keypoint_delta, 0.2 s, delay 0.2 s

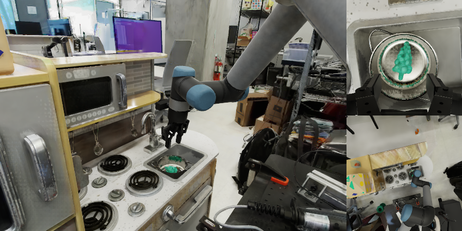R 14 398 722, -9 99 8, 69 0 73, 52. Camera 496, 1 36 93, 100 -3 0

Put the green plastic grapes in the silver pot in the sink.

R502484498502501504496501497
